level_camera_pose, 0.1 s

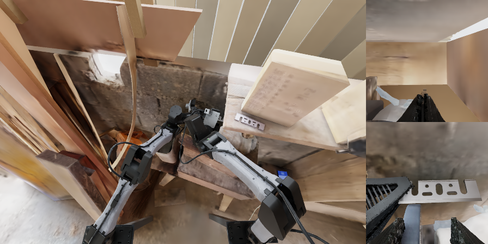R 145 607 352, 39 51 77, 91 -7 -42, 38. L 144 643 420, 98 -6 18, -6 -100 0, 4. Camera 785, 1 87 50, 100 -1 0
R536652338539551577591493458038 L536661355598494518494400500004

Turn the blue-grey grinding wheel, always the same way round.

R534654338536552577592495461039 L536662355598495519495400501000
